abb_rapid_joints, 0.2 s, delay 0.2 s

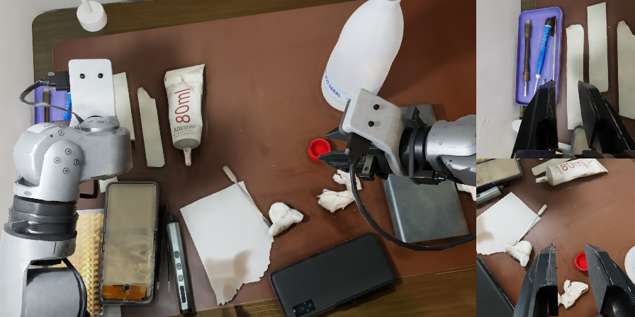R joints -38 -81 34 -20 65 31 27, 288 -127 126, 39 63 -67, 85 -53 0, 25. L joints -66 35 -24 23 -88 76 67, 394 167 86, 54 22 -82, -3 -96 -28, 20. Camera 105 29 712, 31 -7 -95, -21 -98 0
T_ROB_R: MoveAbsJ [-37.9,-80.7,33.9,-19.6,65.0,31.2,26.7], vmax, fine, tool0;
T_ROB_R: g_MoveTo 24.9;
T_ROB_L: MoveAbsJ [-66.1,35.3,-23.7,23.1,-88.1,76.5,67.3], vmax, fine, tool0;
T_ROB_L: g_MoveTo 19.5;

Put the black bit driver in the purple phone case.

T_ROB_R: g_MoveTo 25.5;
T_ROB_L: MoveAbsJ [-55.9,33.0,-6.9,9.7,-99.9,73.0,78.2], vmax, fine, tool0;
T_ROB_L: g_MoveTo 19.2;
